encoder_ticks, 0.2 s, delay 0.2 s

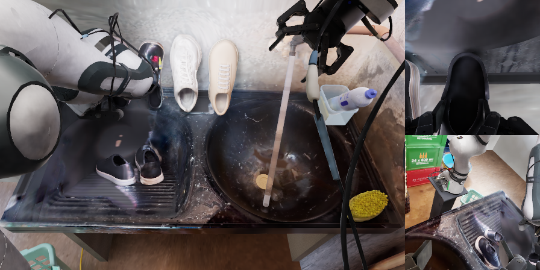R joints 2 1 -16 -96 39 62 -156, 431 -172 372, -40 68 -62, 60 70 38, 89. L joints 5 15 -8 -115 -143 185 -36, 662 276 101, 73 -1 -69, 3 100 2, 54. Camera -2 7 707, 61 -2 -79, -1 -100 2
2070,2056,1866,958,2497,2749,269,89,2103,2214,1955,744,419,4155,1642,54

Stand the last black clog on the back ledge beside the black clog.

2070,2056,1866,958,2497,2749,269,89,2082,2214,1978,741,409,4150,1648,89
